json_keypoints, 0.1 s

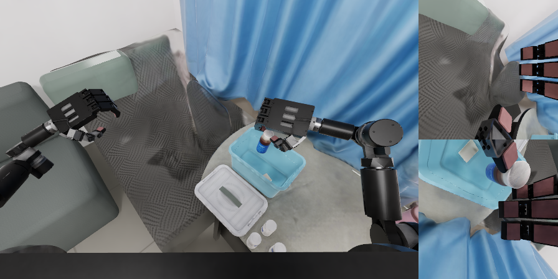R 622 -246 308, -18 62 -77, 96 29 0, 21, tips -19 92 162, -28 138 165, -40 128 114, -37 147 90. L 703 439 282, -10 -85 -51, -96 22 -17, 69, tips -26 -97 158, -16 -169 179, -23 -192 155, -23 -209 125. Base. Camera 114 1 917, 62 -1 -79, 0 -100 1
{"right": {"points": [644.3, -320.1, 399.9, 602.3, -252.2, 308.0, 642.0, -240.2, 308.0], "thumb": [-19.3, 92.2, 162.1], "index": [-27.6, 138.0, 165.4], "middle": [-39.9, 127.8, 114.4], "ring": [-37.3, 147.4, 90.0]}, "left": {"points": [714.9, 541.8, 342.8, 659.6, 448.8, 274.4, 745.4, 429.6, 289.2], "thumb": [-26.1, -97.0, 158.2], "index": [-16.1, -168.8, 178.7], "middle": [-22.6, -191.9, 154.8], "ring": [-22.6, -209.0, 125.3]}, "base": [0.0, 0.0, 0.000]}

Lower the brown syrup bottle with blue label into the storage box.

{"right": {"points": [627.5, -311.9, 396.2, 583.5, -243.1, 306.1, 621.5, -232.7, 304.2], "thumb": [-19.8, 92.3, 161.6], "index": [-27.9, 137.9, 165.4], "middle": [-39.9, 127.7, 114.4]}, "left": {"points": [714.9, 541.8, 342.8, 660.0, 448.7, 274.4, 745.1, 429.7, 289.2], "thumb": [-25.8, -96.8, 158.8], "index": [-16.3, -168.5, 178.5], "middle": [-22.3, -192.2, 155.0], "ring": [-22.7, -208.9, 125.2]}, "base": [0.1, -0.2, 0.000]}
